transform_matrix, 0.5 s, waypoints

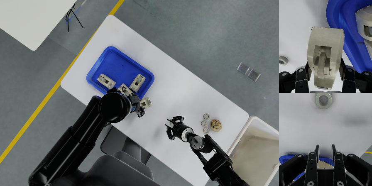R 281 -70 128, -6 42 -91, -99 -13 0, 29. L 281 115 100, 19 -32 -93, 53 83 -17, 50. Camera 306 148 1003, 3 2 -100, 56 -83 0
right matrix: 0.122 -0.991 -0.056 0.281 -0.898 -0.134 0.420 -0.070 -0.424 -0.001 -0.906 0.128; gripper: 0.029
left matrix: -0.829 0.525 0.193 0.281 0.454 0.833 -0.317 0.115 -0.327 -0.175 -0.929 0.100; gripper: 0.050

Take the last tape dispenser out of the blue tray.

right matrix: 0.122 -0.991 -0.055 0.281 -0.898 -0.134 0.420 -0.069 -0.424 -0.002 -0.906 0.128; gripper: 0.030
left matrix: -0.469 0.883 0.006 0.251 0.816 0.435 -0.379 0.046 -0.337 -0.173 -0.925 0.075; gripper: 0.009
